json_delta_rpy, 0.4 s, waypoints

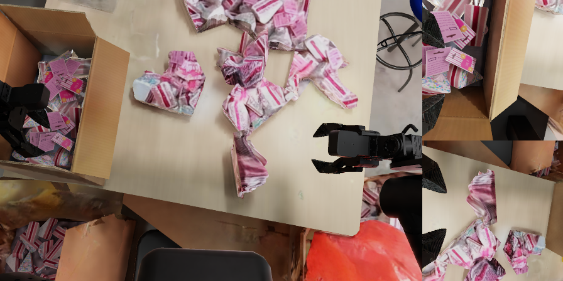R 379 -240 343, 14 47 -87, 99 0 16, 54. L 352 430 296, -20 -25 -95, -97 -8 23, 67. Camera 166 -7 1273, 22 2 -98, 8 -100 0

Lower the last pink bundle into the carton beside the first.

{"right": {"position": {"x": 0.4, "y": -0.4, "z": 0.5}, "rotation": {"roll": 0.0, "pitch": 0.0, "yaw": -0.1}}, "left": {"position": {"x": 45.1, "y": 17.1, "z": 76.5}, "rotation": {"roll": 0.1, "pitch": -1.0, "yaw": 0.2}, "grip": 0.90}}
